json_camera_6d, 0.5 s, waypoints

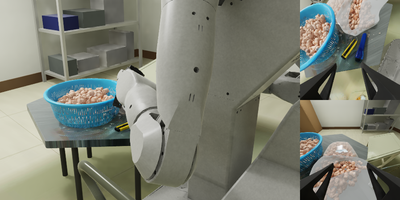R 67 -142 1461, -70 11 71, 66 -27 70, 89. L -75 29 1168, -8 43 90, 96 28 -4, 65. Camera 571, -1 -93 -36
{"right": {"position": [0.067, -0.142, 1.461], "rotation": [-0.264, -0.957, -0.117, 0.663, -0.269, 0.699], "gripper": 0.089}, "left": {"position": [-0.075, 0.029, 1.168], "rotation": [0.267, -0.858, 0.438, 0.960, 0.276, -0.044], "gripper": 0.065}}

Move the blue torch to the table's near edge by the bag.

{"right": {"position": [0.068, -0.144, 1.463], "rotation": [-0.264, -0.957, -0.118, 0.664, -0.269, 0.698], "gripper": 0.089}, "left": {"position": [0.003, 0.046, 1.218], "rotation": [0.720, -0.542, 0.434, 0.680, 0.426, -0.597], "gripper": 0.051}}
